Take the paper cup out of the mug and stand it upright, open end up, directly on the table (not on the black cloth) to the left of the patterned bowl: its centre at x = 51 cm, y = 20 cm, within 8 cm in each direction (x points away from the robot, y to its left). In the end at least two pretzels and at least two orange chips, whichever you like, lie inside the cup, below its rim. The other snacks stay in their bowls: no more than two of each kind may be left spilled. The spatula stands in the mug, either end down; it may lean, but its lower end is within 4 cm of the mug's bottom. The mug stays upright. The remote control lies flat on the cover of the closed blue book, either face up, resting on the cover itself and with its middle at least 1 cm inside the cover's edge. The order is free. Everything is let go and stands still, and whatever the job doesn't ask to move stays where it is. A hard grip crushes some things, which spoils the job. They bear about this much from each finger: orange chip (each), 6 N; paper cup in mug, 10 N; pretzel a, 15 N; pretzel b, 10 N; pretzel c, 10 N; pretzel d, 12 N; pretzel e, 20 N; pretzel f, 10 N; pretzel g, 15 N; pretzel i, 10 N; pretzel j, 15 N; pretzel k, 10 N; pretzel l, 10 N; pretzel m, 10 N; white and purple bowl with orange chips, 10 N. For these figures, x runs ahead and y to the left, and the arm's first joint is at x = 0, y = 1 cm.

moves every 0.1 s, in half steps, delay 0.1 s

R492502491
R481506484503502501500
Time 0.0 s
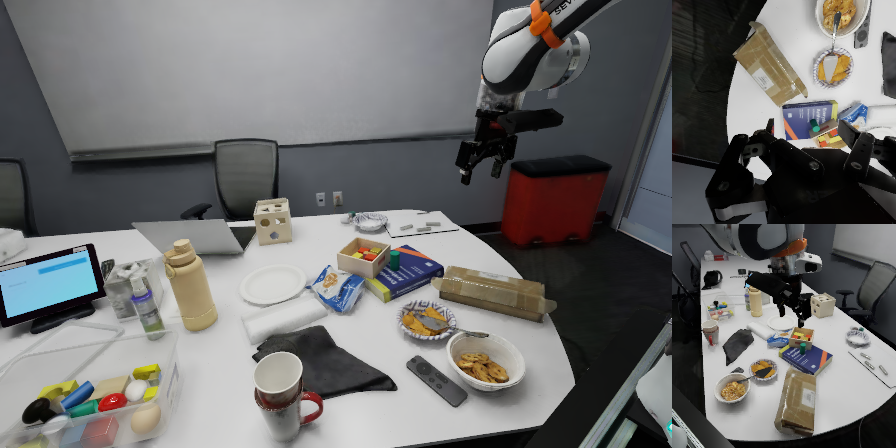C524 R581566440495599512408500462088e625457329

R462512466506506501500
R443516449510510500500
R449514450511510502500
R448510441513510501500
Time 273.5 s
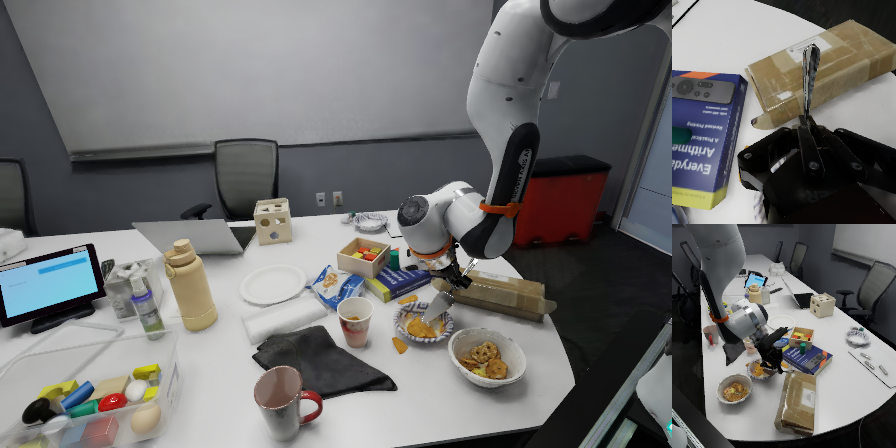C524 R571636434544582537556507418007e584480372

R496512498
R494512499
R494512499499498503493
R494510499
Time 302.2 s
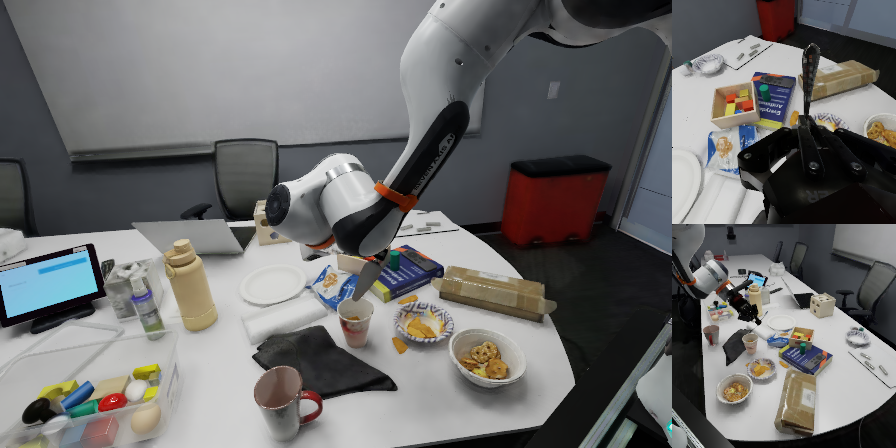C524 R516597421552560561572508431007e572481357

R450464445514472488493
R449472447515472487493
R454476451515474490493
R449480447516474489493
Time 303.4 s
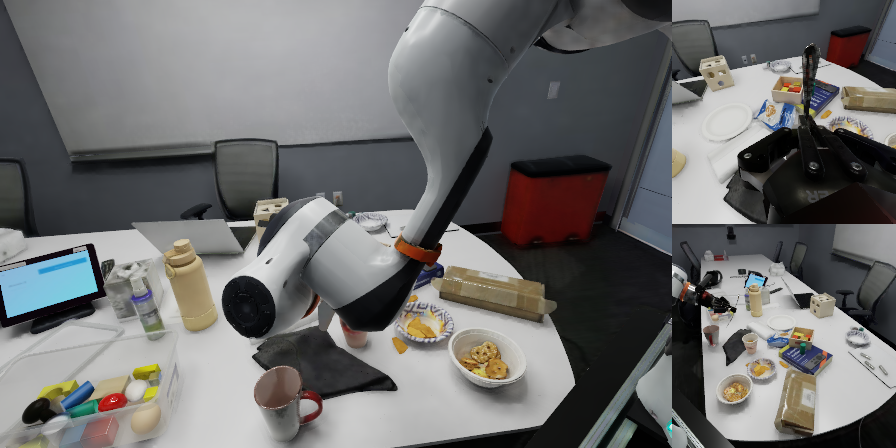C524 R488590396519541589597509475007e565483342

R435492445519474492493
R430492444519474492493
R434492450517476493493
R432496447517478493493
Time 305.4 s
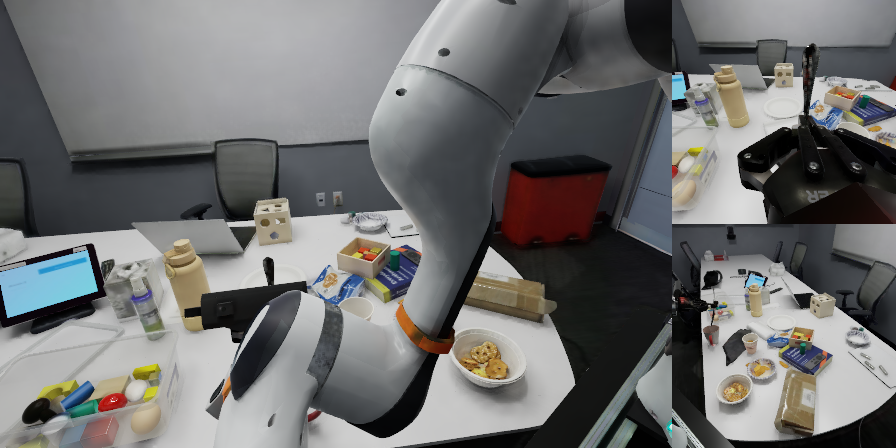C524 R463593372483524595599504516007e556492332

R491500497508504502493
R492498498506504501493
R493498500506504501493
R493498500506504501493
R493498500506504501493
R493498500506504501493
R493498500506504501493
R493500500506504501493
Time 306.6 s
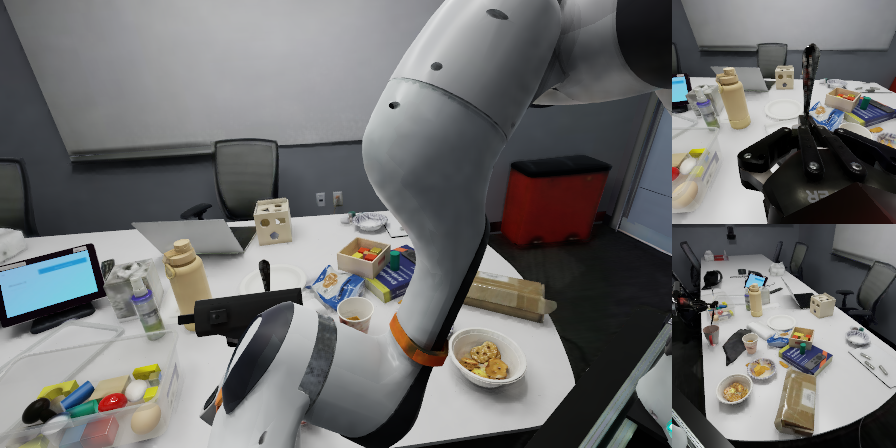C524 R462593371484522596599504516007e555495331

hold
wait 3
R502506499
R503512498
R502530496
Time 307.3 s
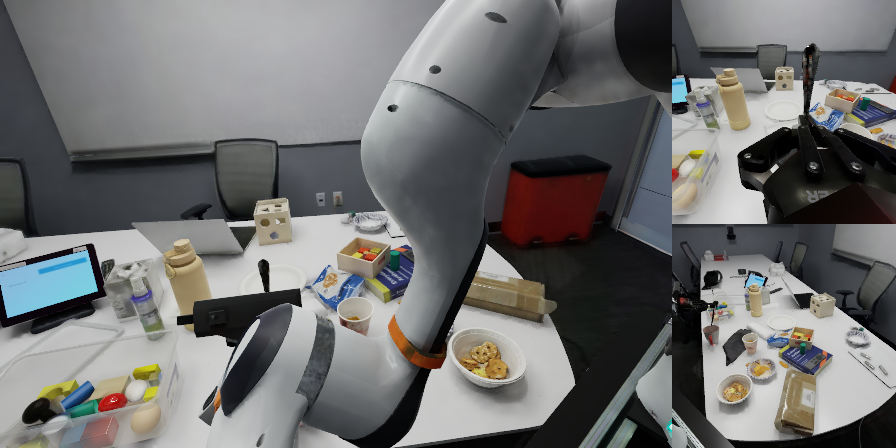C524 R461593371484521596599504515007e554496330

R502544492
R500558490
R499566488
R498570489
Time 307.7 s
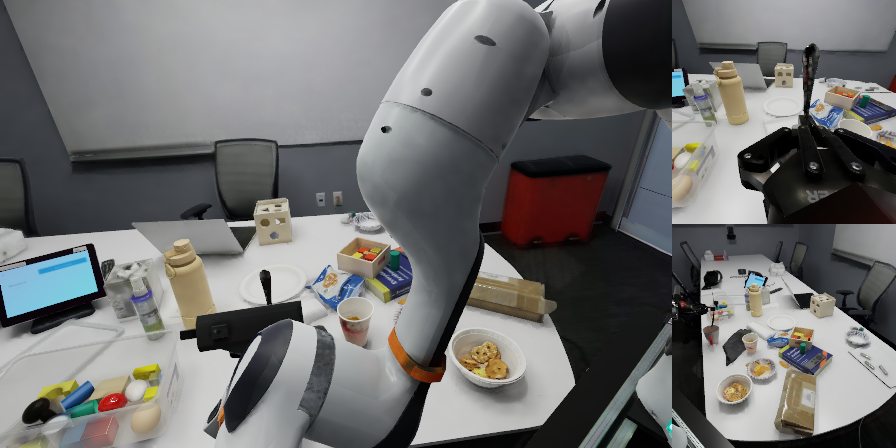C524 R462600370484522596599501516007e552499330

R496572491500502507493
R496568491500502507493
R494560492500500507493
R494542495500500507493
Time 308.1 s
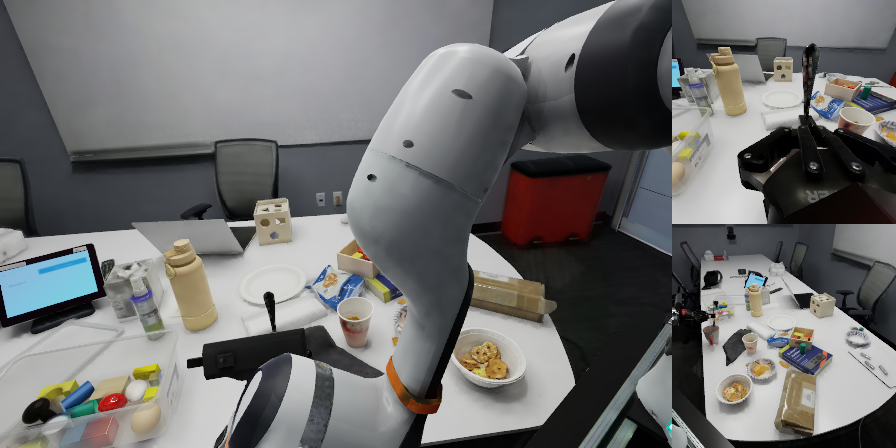C524 R462611368485522596599501515007e548506328

R495534496500500507493
R495528496500500507493
R496520498500500507493
R496520498500500507493
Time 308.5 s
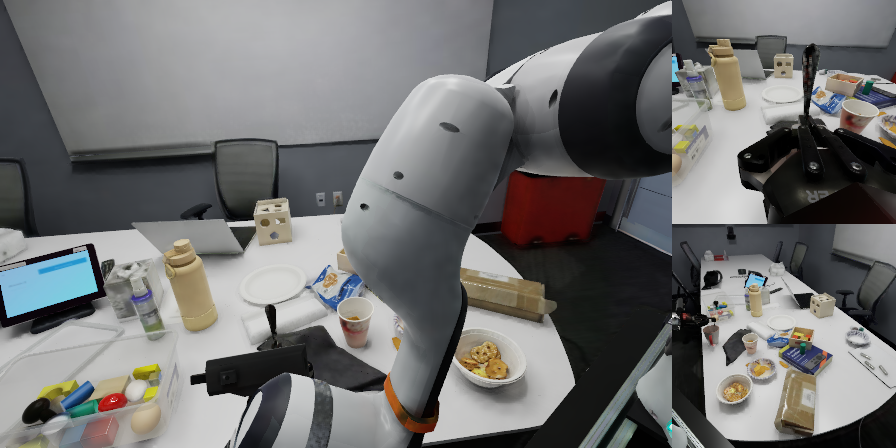C524 R462615368485522596599501515007e547510328

R496518498500500507493
R496518498500500507493
R498518497500500507493
R498520497500500507493
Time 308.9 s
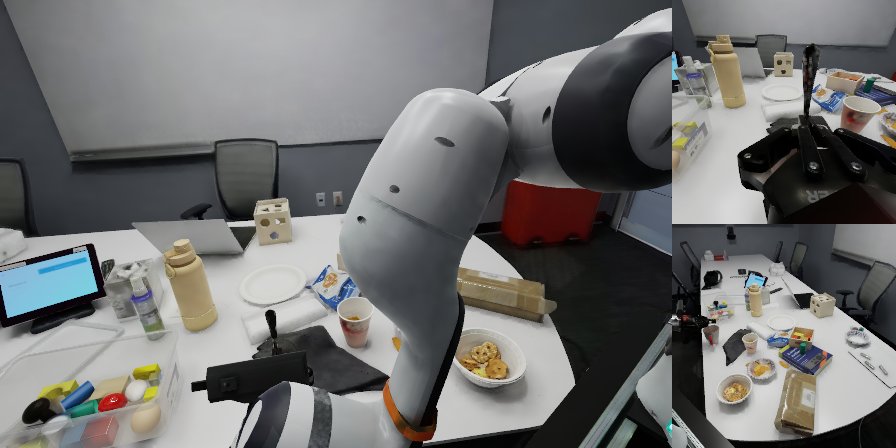C524 R462618367485522596599501515007e546512327

R498516497500500507493
R498514497500500507493
R497512499500500507493
R497508499500500507493
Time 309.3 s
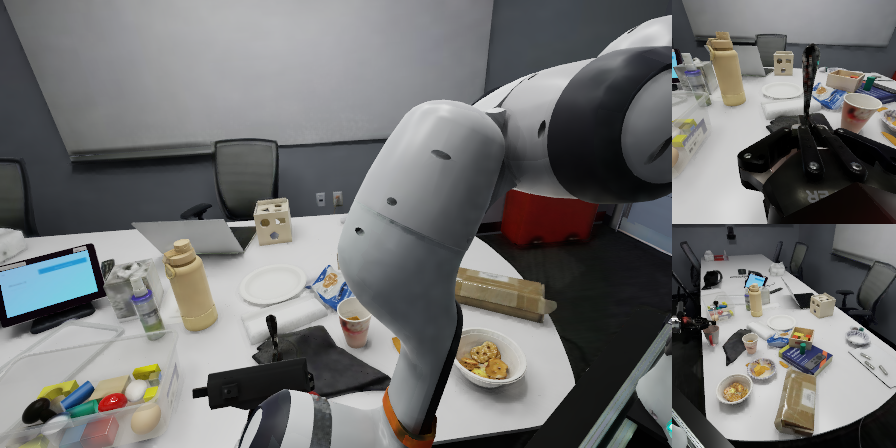C524 R462620367485522596599501515007e545514327

R497504499500500507493
R497502499500500507493
R497500499500500507493
R500502500500500507493
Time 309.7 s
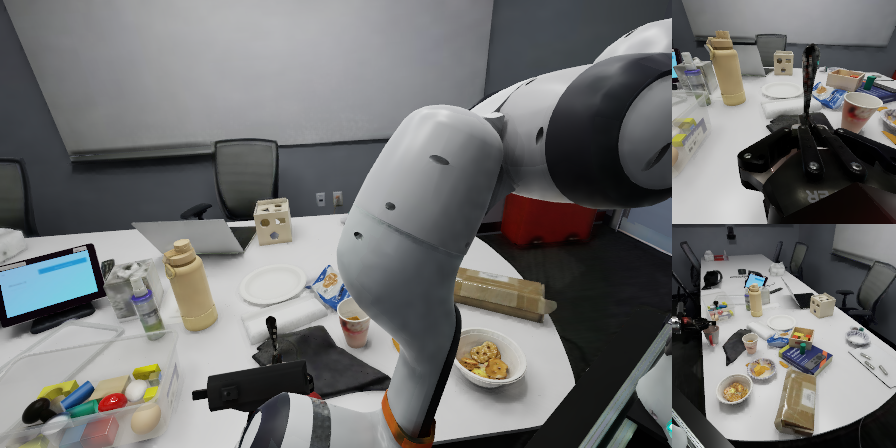C524 R462620367485522597599501515007e545515327

R500502500500500507493
R500502500500500507493
R500502500500500507493
R500502500498500508493
R500502500498500508533
R500502500499500506533
R500502500499498503532
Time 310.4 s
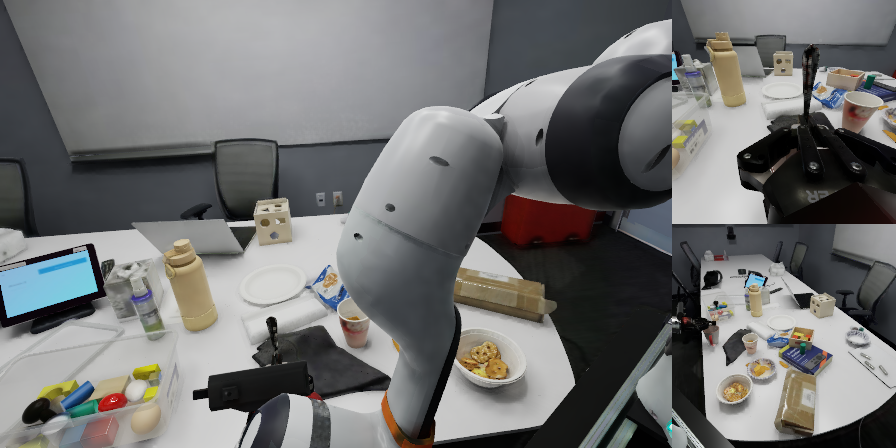C524 R462620367485521597599502515017e545515327

R500502500499498503523
R500502500499500503514
R500502500499500503505
hold
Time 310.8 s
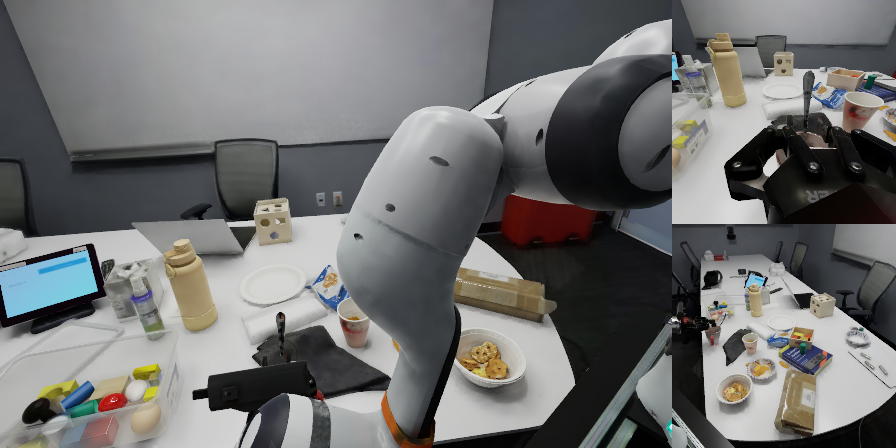C524 R462620367485521597599502515040e545515327

hold
hold
hold
hold
hold
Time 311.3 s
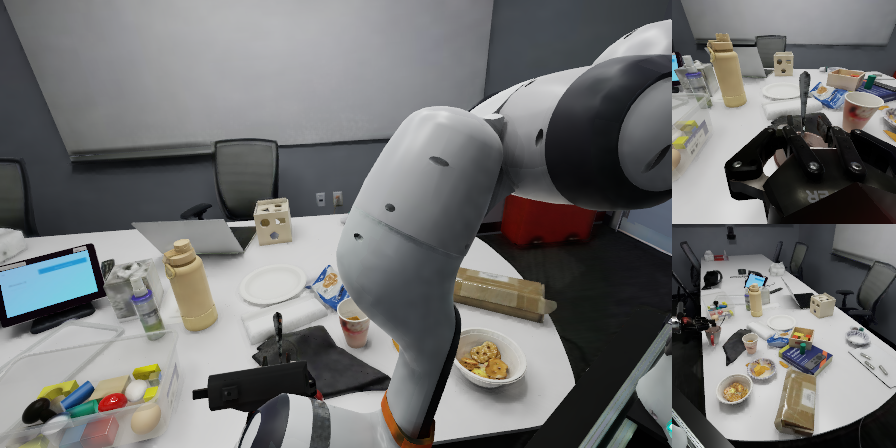C524 R462620367485521597599503515040e545515327

hold
hold
hold
hold
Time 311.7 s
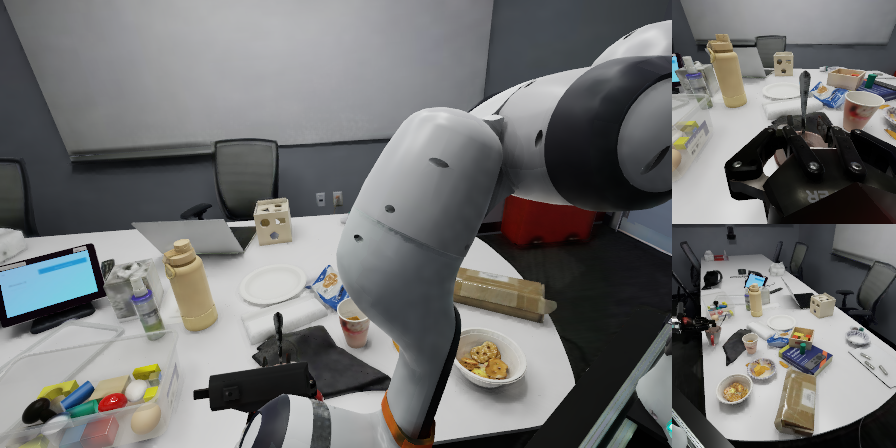C524 R461621367485521597599504515040e545515326

R502500499
R503498491
R505494482
R508488466
R510482452
R517474440
R520470433
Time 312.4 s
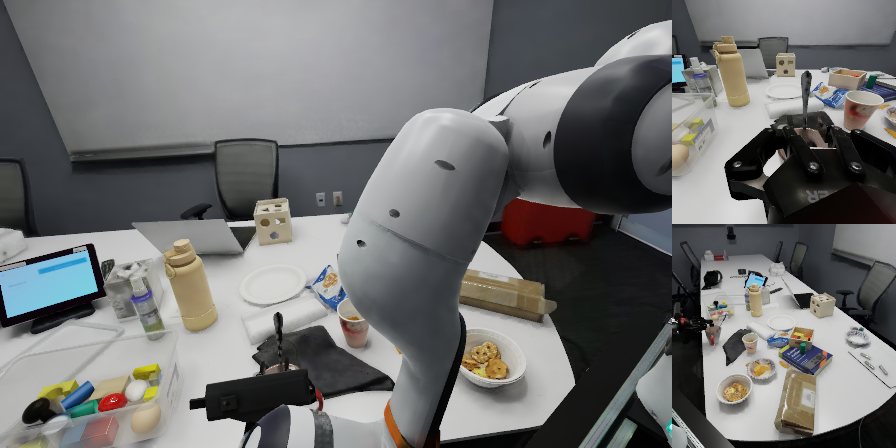C524 R461620361483520597599504517040e545515324

R523456428
R524444425
R524436425496504498500
R527432426496504498500
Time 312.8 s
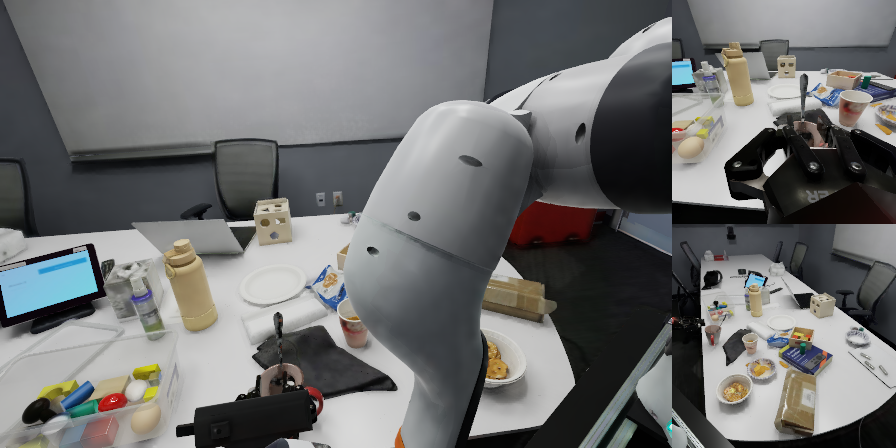C524 R462614350483519597598505517040e546513319

R526442443495504496500
R525454459497502495500
R524468481497502492500
R524480496499502491500
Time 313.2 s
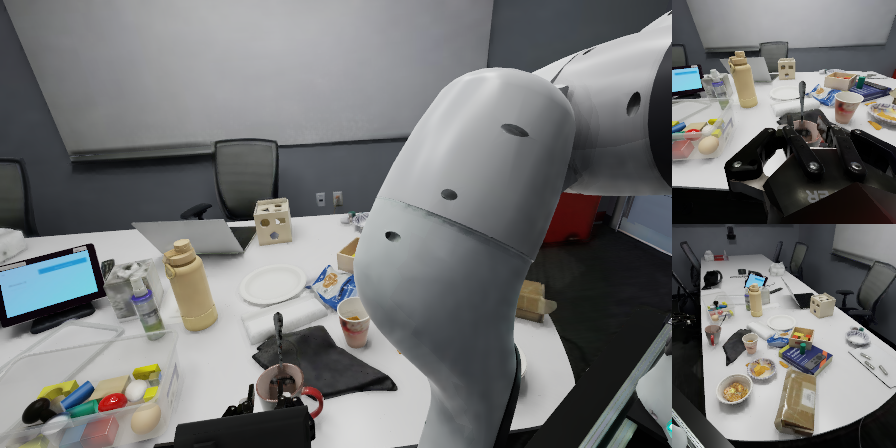C524 R463608341483520596598508516040e548510316

R523486501499502491500
R521488502498502489500
R521488502496502491500
R519488504497502492500
R519488504497502492500
R518486502497502492500
R519486504497502492500
R518486502497502492500
R518486502497502492500
R518486502497502492500
R519486504497502492500
R519486504497502492500
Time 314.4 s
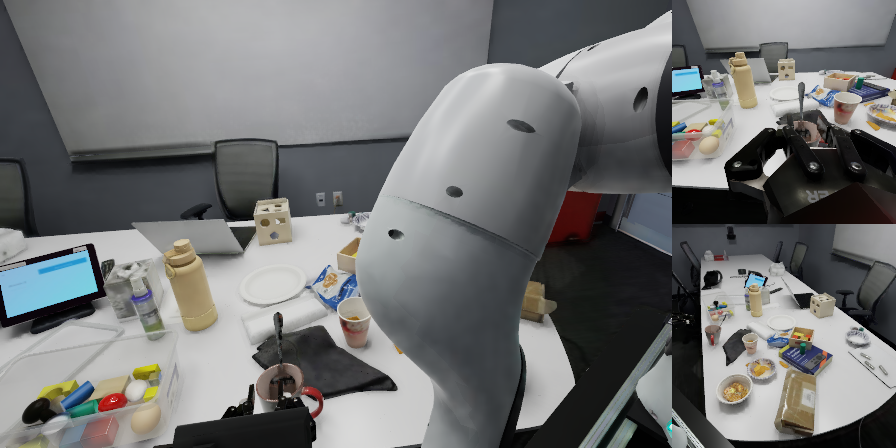C524 R464608341483520597599507516040e548509316

R517488503497502492500
R516490501497500492500
R514492503497500492500
R514492503498500494500
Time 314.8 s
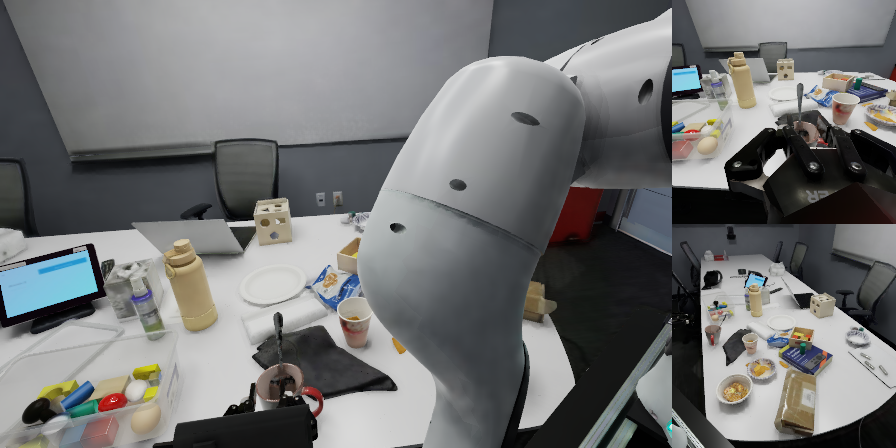C524 R464607341484520597599506515040e549509316

R514492503498500494500
R511492502498500494500
R511492502498500494500
R511492502498500494500
R511492502498500494500
R511492502498500494500
R511492502
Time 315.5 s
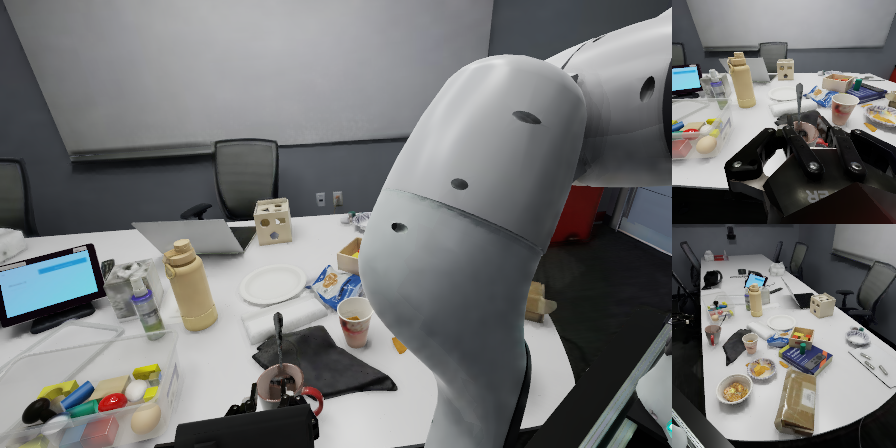C524 R465607341484520597599505516040e549508316

R507494503
R504498502
hold
R502506499
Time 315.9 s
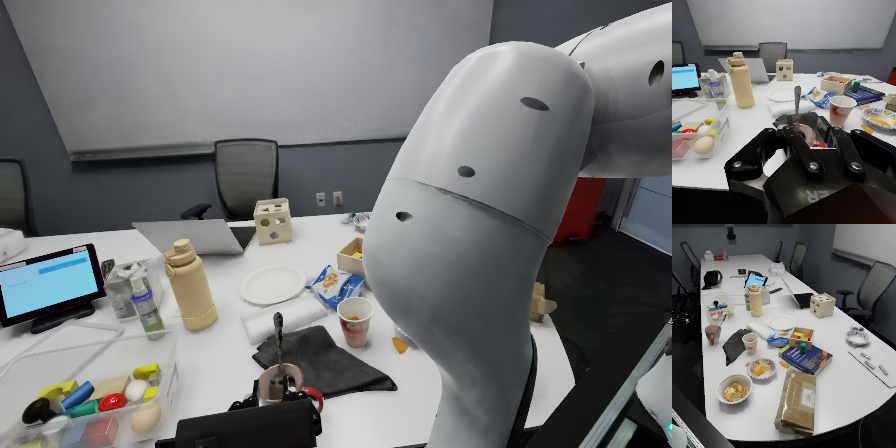C524 R466606342484520597599504516040e549507316

R502506499
R500504500
R500504500
hold
R498502504493502500500
R497500507490502500500
R496498515479500498500
R493496522471500496500
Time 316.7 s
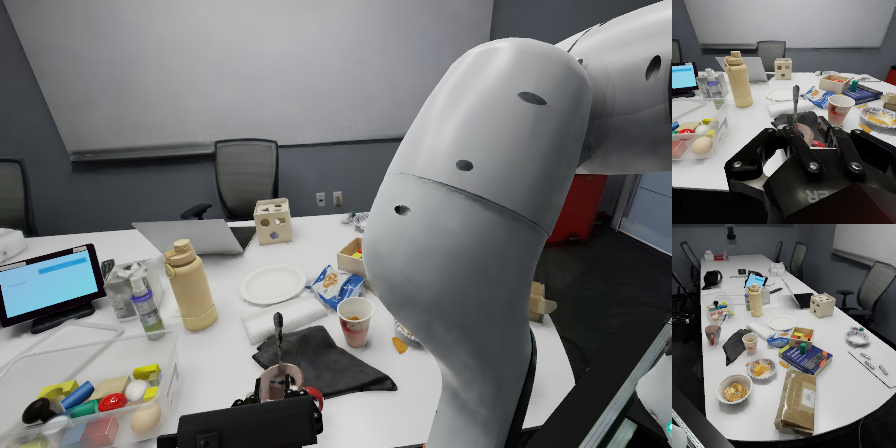C524 R466606342485523596599504514040e550504319

R494490533459500494500
R494486541452500494500
R495482542448500495500
R498480543448498495500
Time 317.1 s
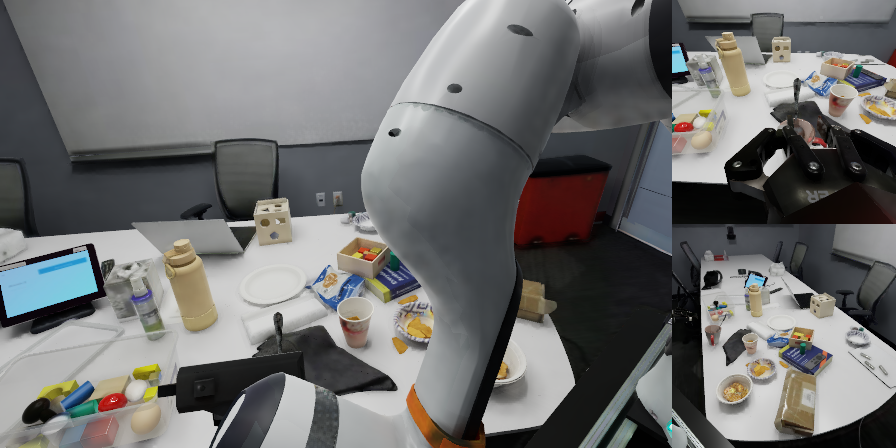C524 R465604348488543589599503512040e554496327

R498482540448498495500
R499484537448498495500
R499486534449498493500
R497486534451500495500
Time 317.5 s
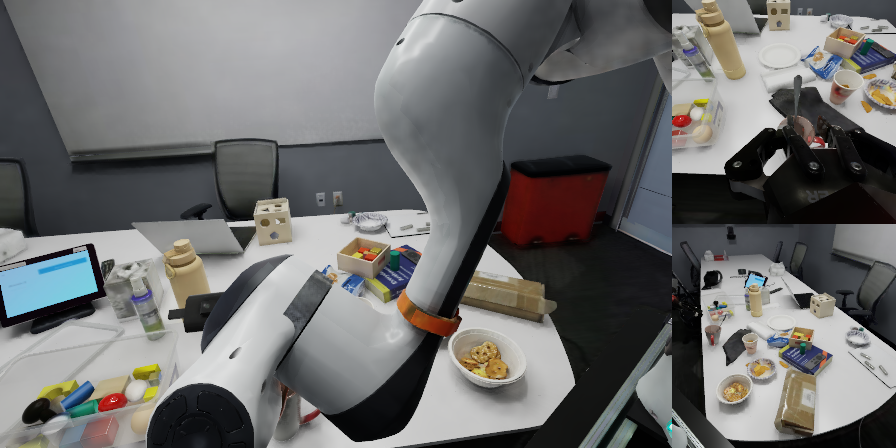C524 R464601355490565575599503510040e561487338

R495486535449500496500
R493488536449500496500
R491494543449498496500
R488498547449498496500
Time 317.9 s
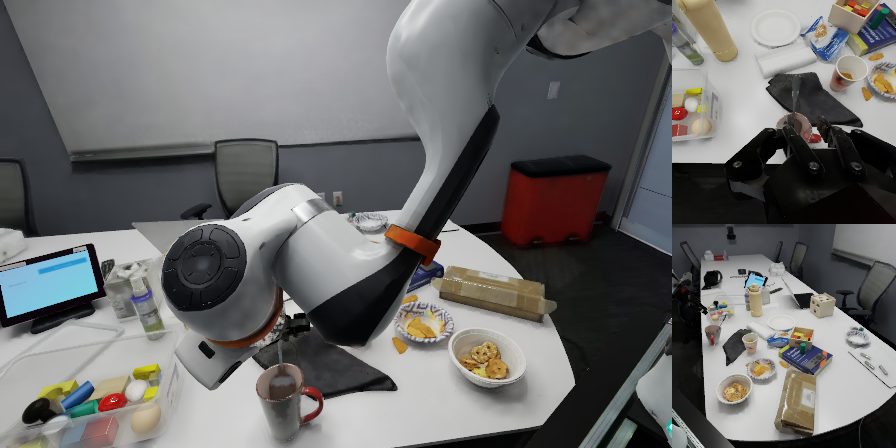C524 R464599362494582556600502508040e567482347

R486506553449498496500
R482510558449500496500
R478510539464500500500
R472510536467500501500
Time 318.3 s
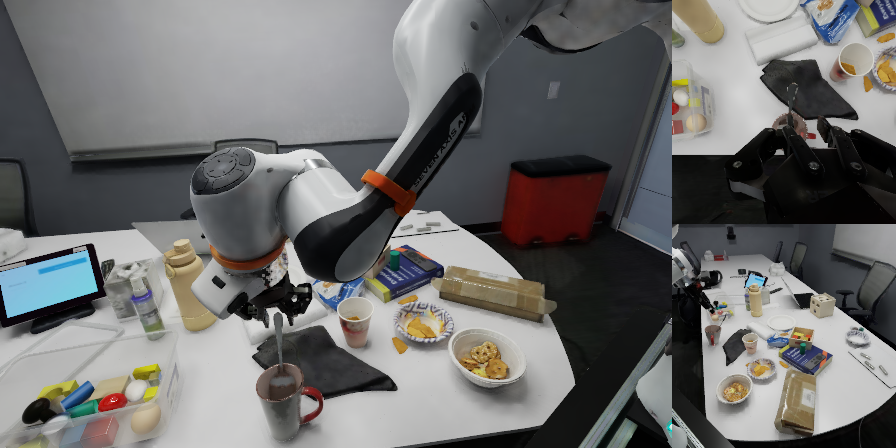C524 R466599371498593536600500507040e571481355

R466514528467498501500
R463518528464498500500
R461518524472500502500
R461518524476500504500
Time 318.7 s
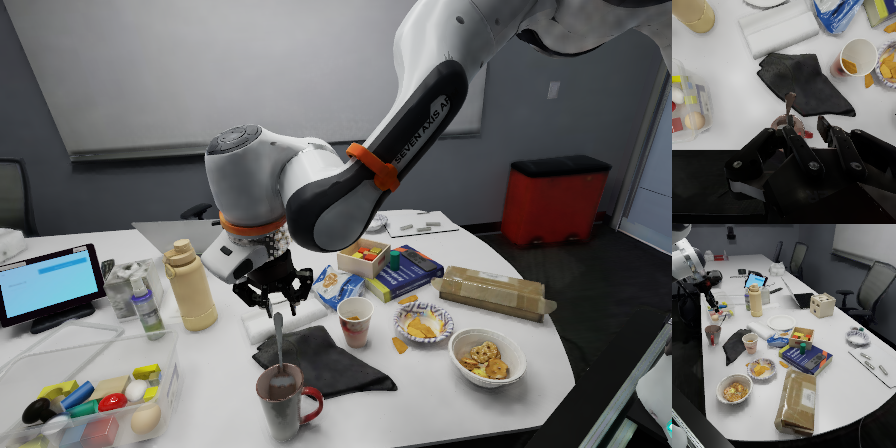C524 R466599376500597523600499507040e573482360

R462518519478500503500
R465516517478500503500
R465514519479500502500
R469514521481500501500
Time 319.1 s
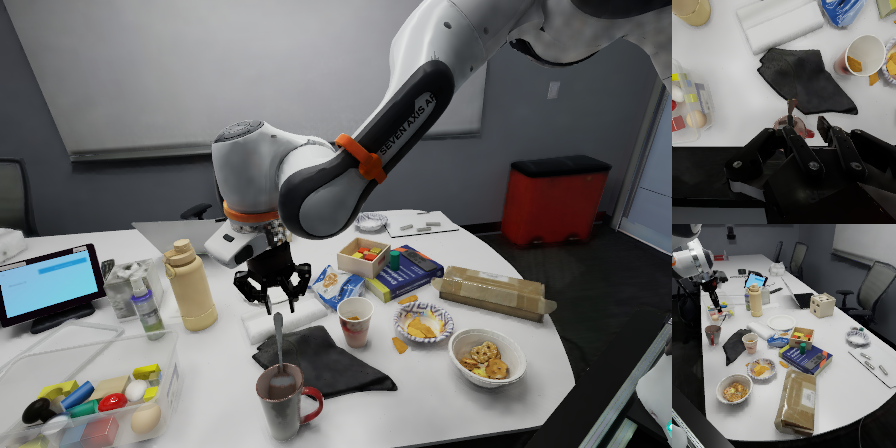C524 R465600378500599515600499507040e573484364

R470514520481502501500
R473514521483502500500
R475512517486502500500
R476512511490500500500
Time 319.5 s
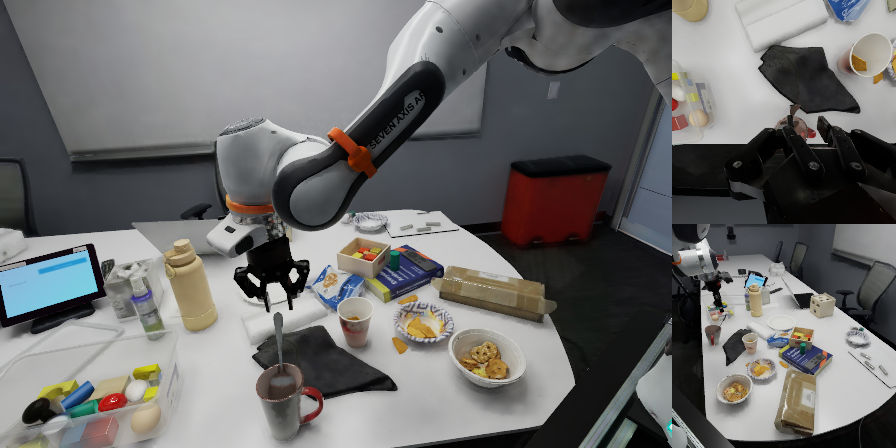C524 R464601380500600509600500507040e573486367

R478510507493500500500
R479510505493500500500
R479508505493500500500
R480508506493502500500
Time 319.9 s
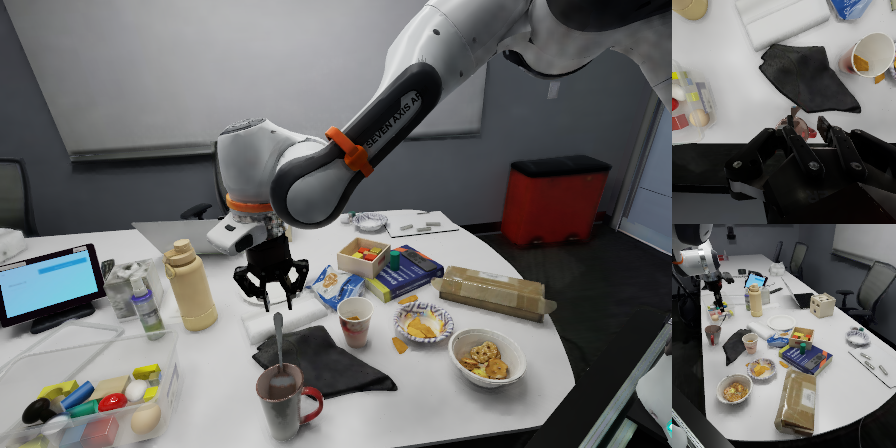C524 R463601380500600508600500507040e573487368

R481508508
R481510508
R481510508
R481510508
R481508508
R481508508
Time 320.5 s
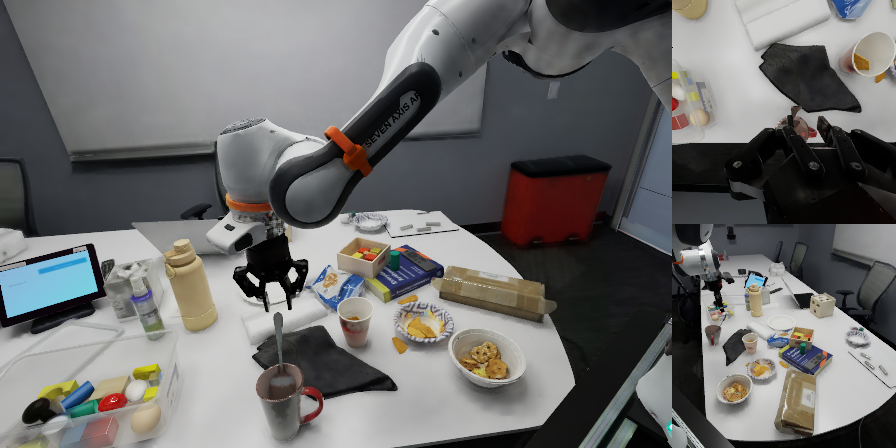C524 R463601380500600507600500507040e572487368

R483508507
R485506506
R486504505
R487504506
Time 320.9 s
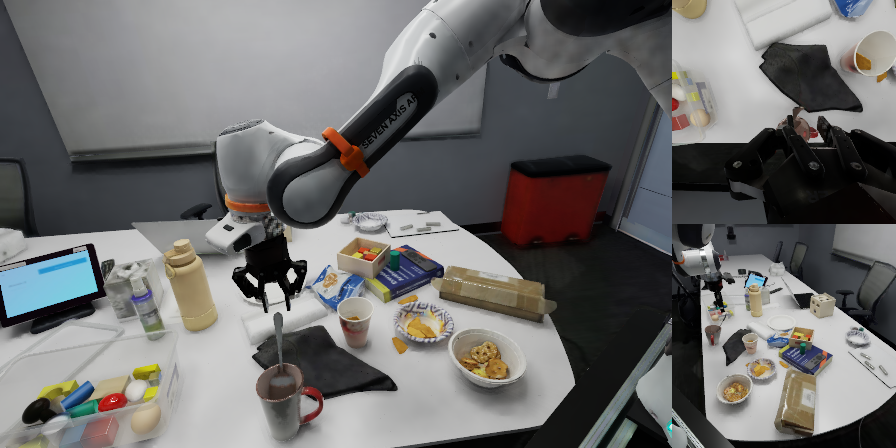C524 R463602381500600507600500507040e572488369

R487504506
R487504506
R489504505
R492502503
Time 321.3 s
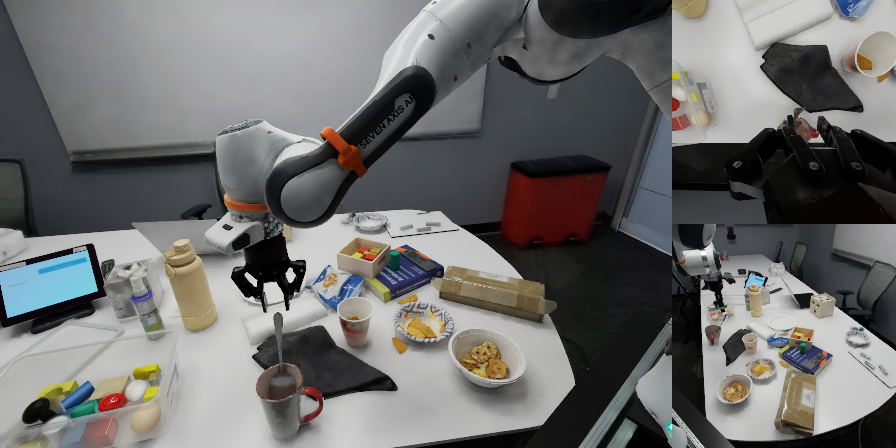C524 R462602381500600506600500506040e572489369

R496502501
hold
hold
hold
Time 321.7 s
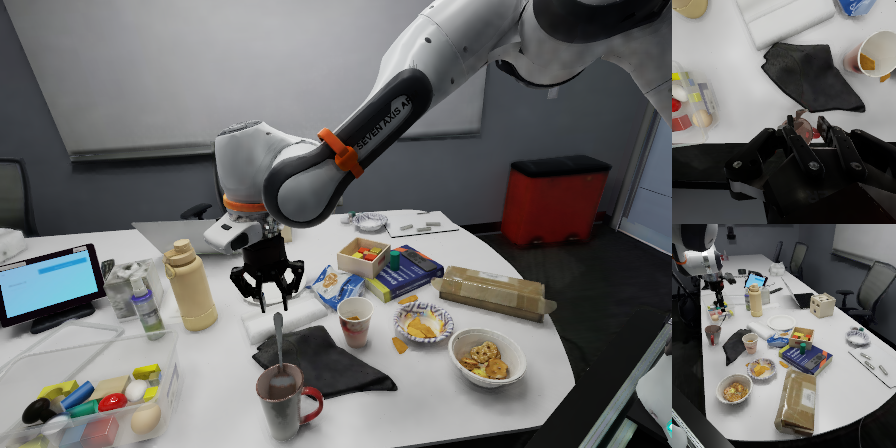C524 R461603381500600505600500506040e571490370

hold
R500506500
R501512502
R499528503
R499538506
R497536507
R495536511
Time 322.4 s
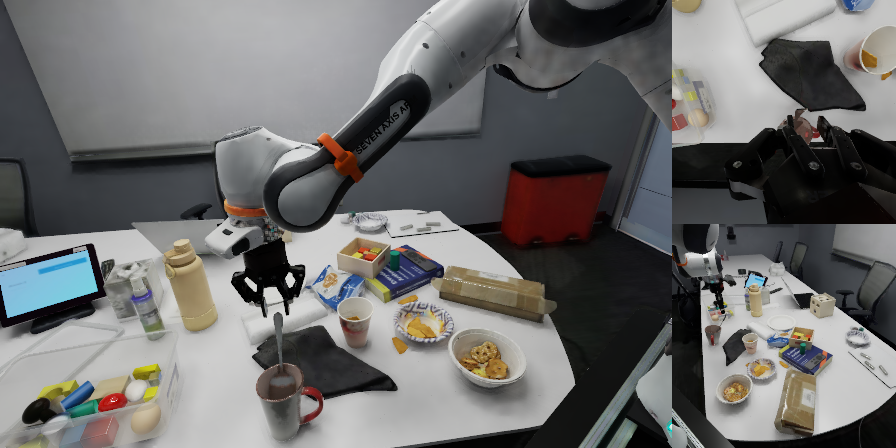C524 R462606380501600503600499506040e570491371

R493532515505498504500
R491530516508498504500
R489526515508498504500
R487524513506498505500
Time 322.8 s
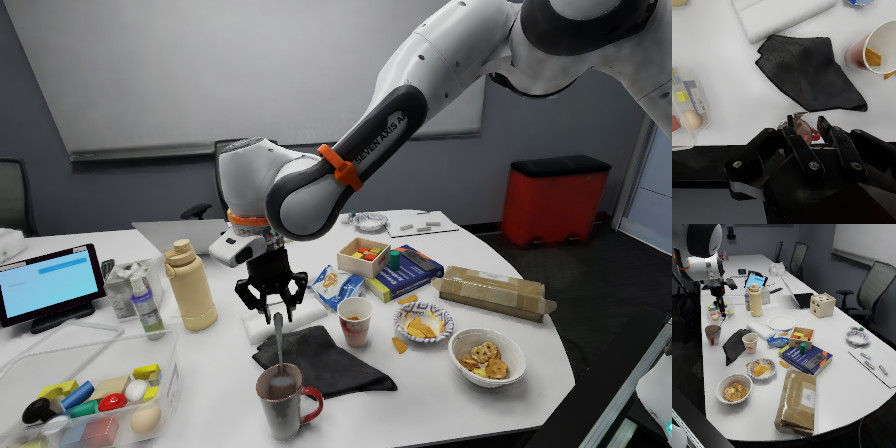C524 R463610381502600502600498506040e569493372

R486524512506500505500
R486524512508498504500
R488522511508498504460
R488520511509498506460
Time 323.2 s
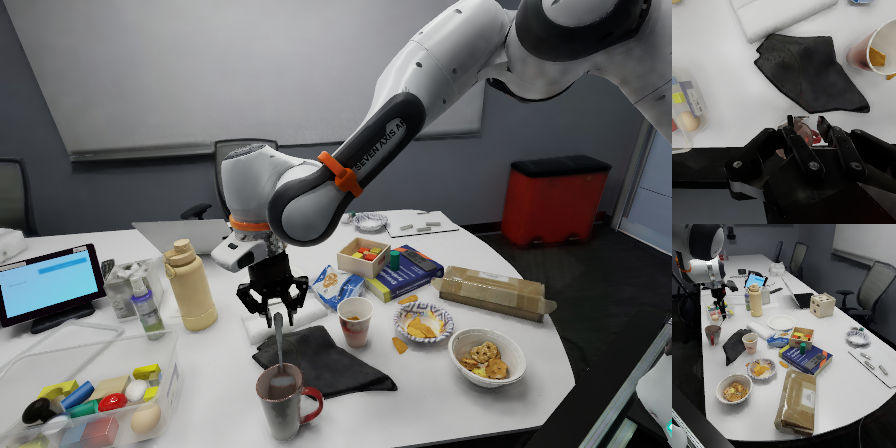C524 R463613381502600502600498506037e569495372

R486514512509500506463
R488510511508500504473
R490508510508500504481
R491508511508500504481
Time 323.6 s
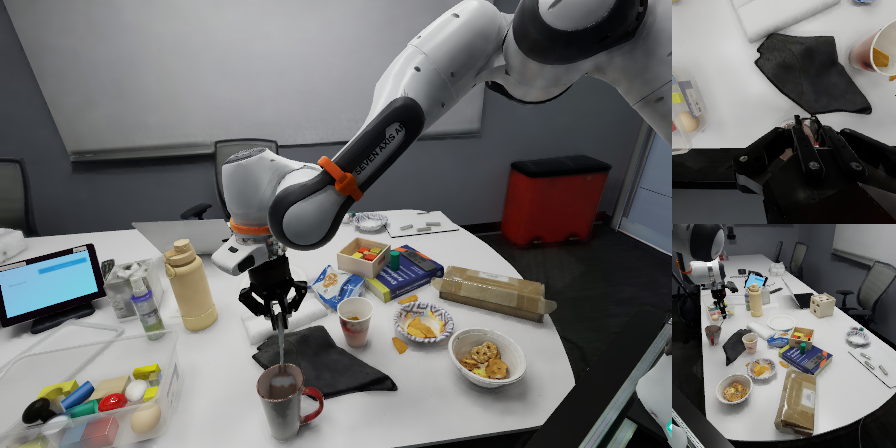C524 R462614381502600502600498507019e568495372

R491508511508500504481
R491508511508500504490
R491508511508500504490
R491508511508500504490
R491506508508500504490
R495504506505502504490
R498502504
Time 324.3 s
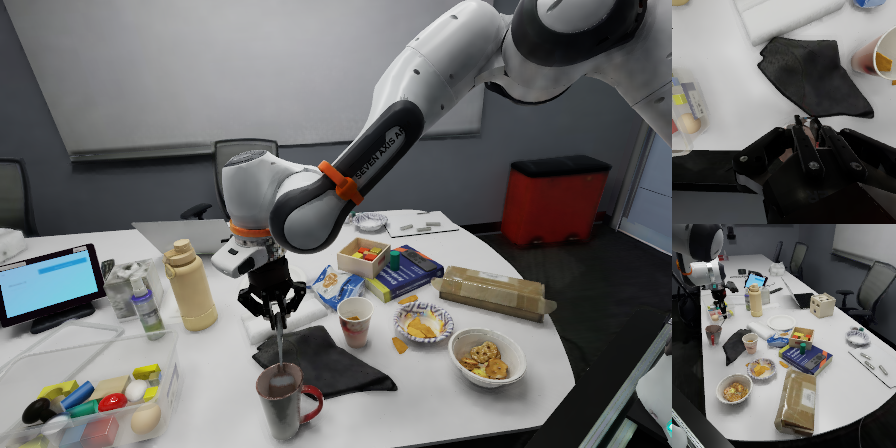C524 R461614382500600505600500508019e568496372

hold
hold
hold
R501498497
R501496494506502501490
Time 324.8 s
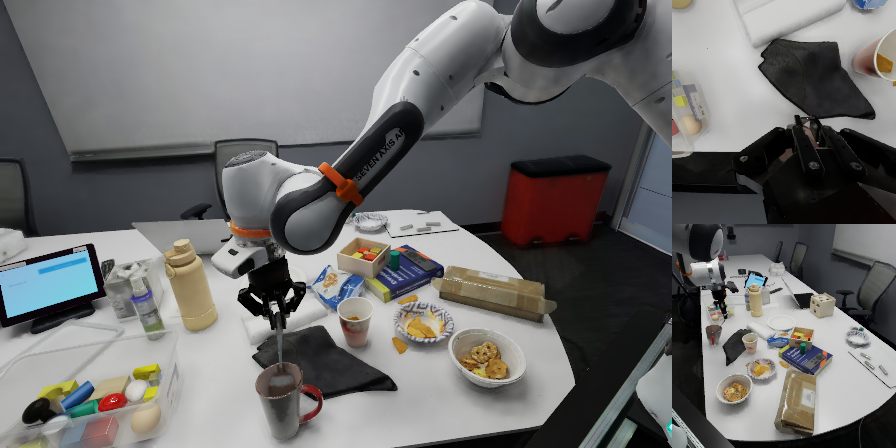C524 R461615383500600505600500507019e568496372

R503490486510502500490
R504484481513500501490
R508476473517500500490
R512470468520500501490
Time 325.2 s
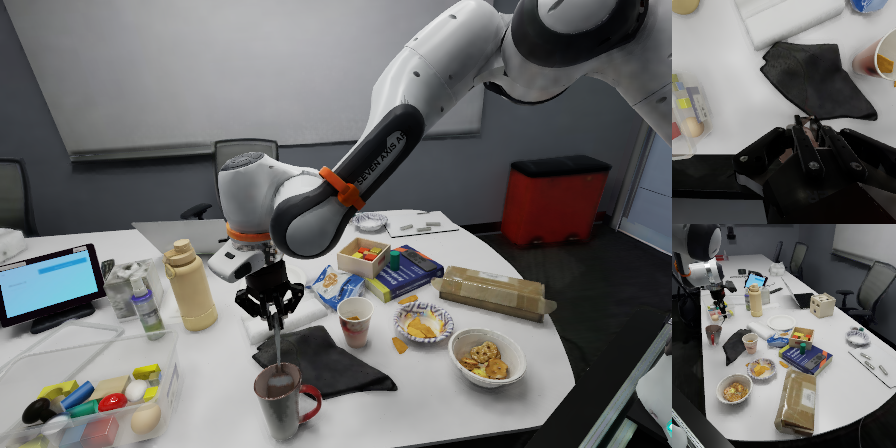C524 R460614381499599510600500507019e567495369

R515466465524502500490
R518462463527502501490
R520460462530502501490
R524458461534502501490
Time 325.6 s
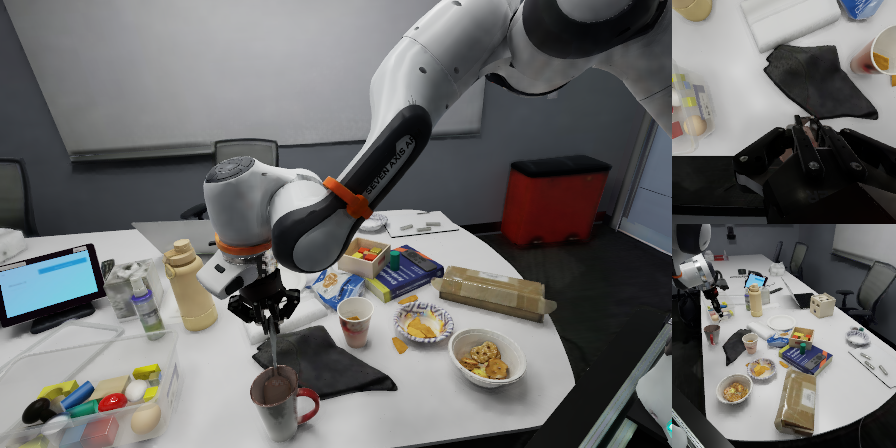C524 R459611376498597523600501507019e565492363

R528458459536504500490
R529458458539504500490
R529460458540506499490
R529462458540506499490
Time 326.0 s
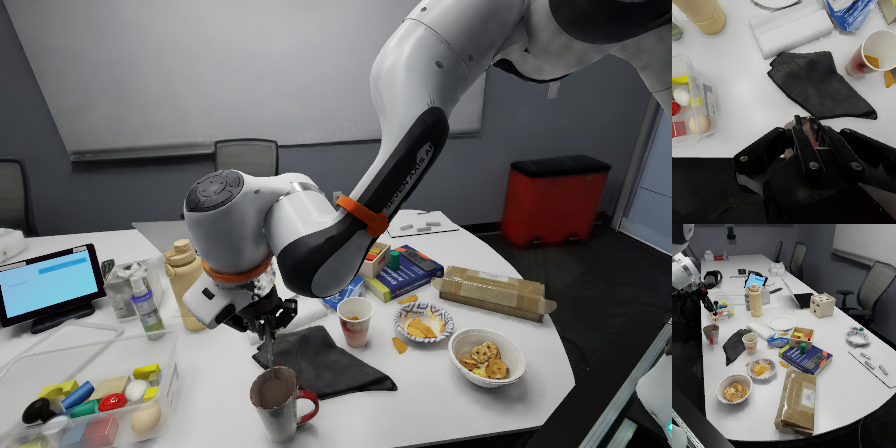C524 R459608368496592539600502506019e564488354

R529466458542506498490
R529470461542506498490
R527474462542506498490
R526476463543506499490
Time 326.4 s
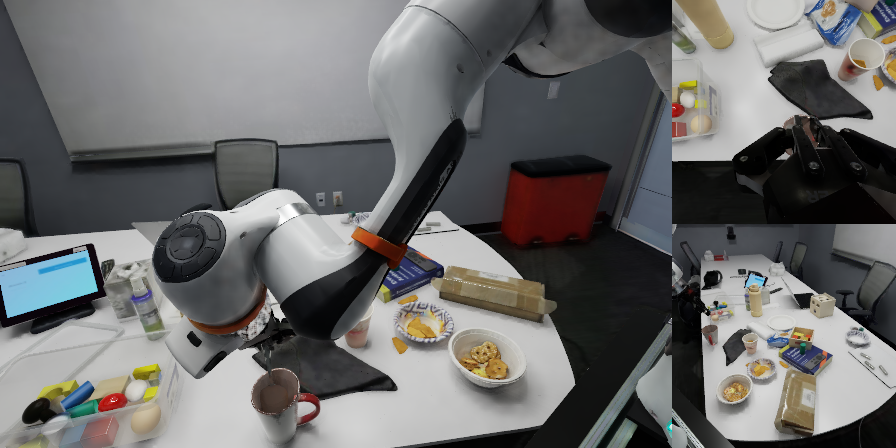C524 R460605360496582556600501505019e561487345

R521480464543506499490
R518488463542508498490
R513496462542508498490
R506500462540508499490
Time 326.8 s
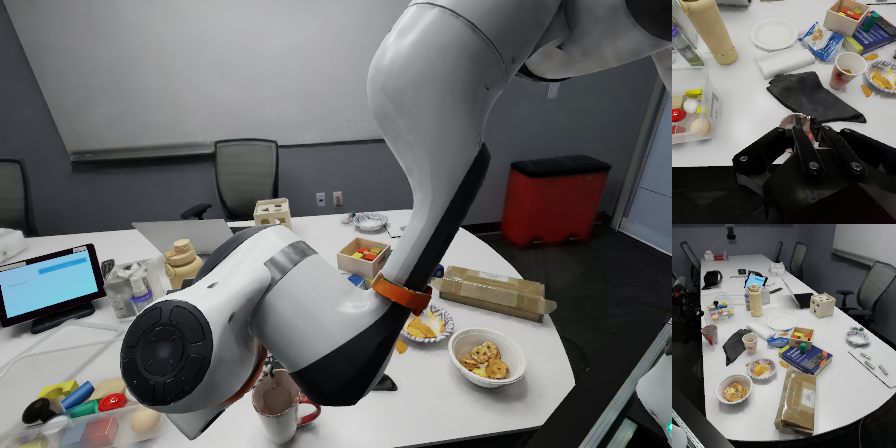C524 R463604352496569572600501504019e558490335

R502504464538508498490
R500506468537508497490
R499508474535508498490
R499508477530508498490
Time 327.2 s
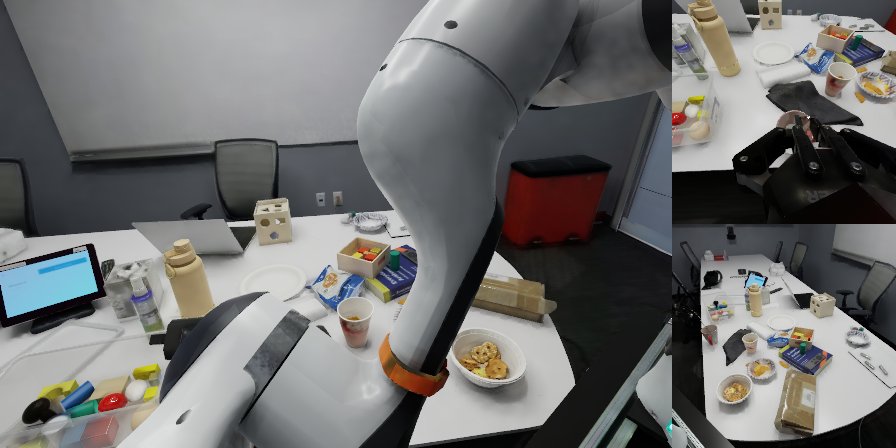C524 R463605345496556583600501504019e554496327

R499504488522508497490
R500504490521508498490
R503504493518508498490
R503506493518506498490
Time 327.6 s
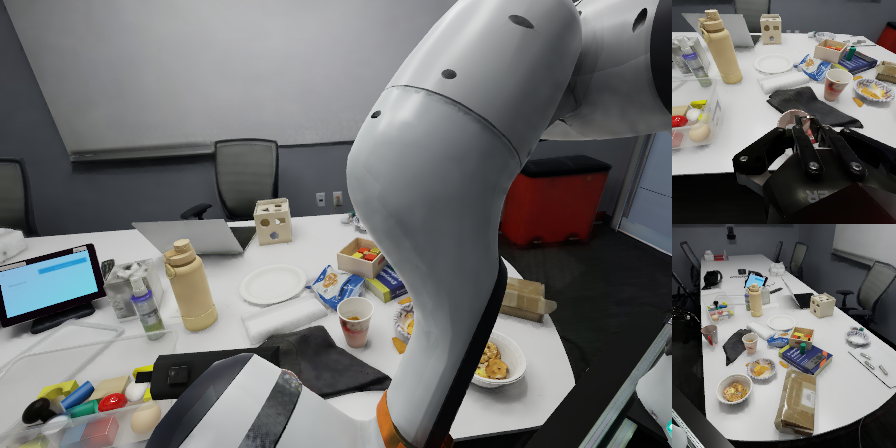C524 R462607342497547588600501503019e551502321

R505506489518506498490
R507508488518506498490
R508508490516508499490
R507506493515508497490
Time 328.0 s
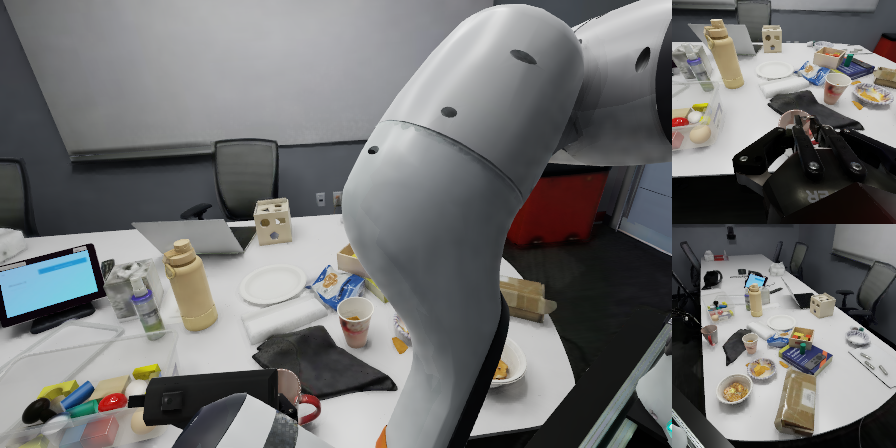C524 R462608340496541591600501503019e549506318

R508506497512508497490
R507504503509508496490
R508502504506506498490
R509500506505506497490
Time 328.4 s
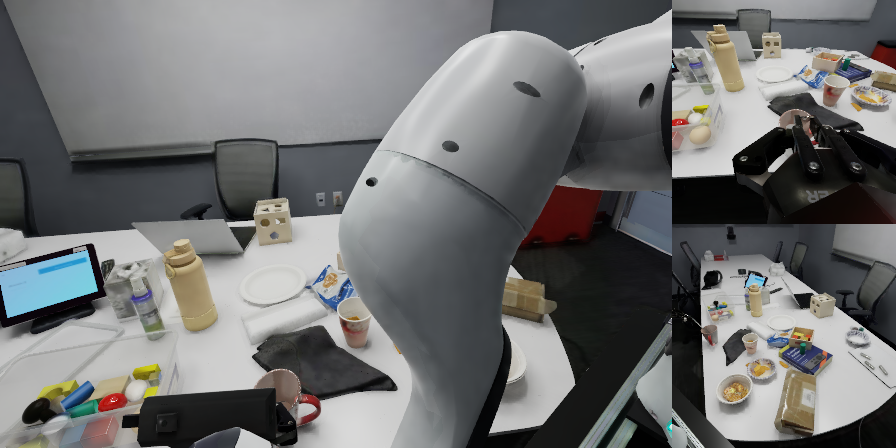C524 R462608338497537593600501503019e548509316

R510500508503506498490
R510500508503506498490
R509500506503506498490
R511500505502506496490
R511500505502506496490
R511500505502506496490
R511500505502506496490
R511500505502506496490
R511500505502506496490
R509498503502504496490
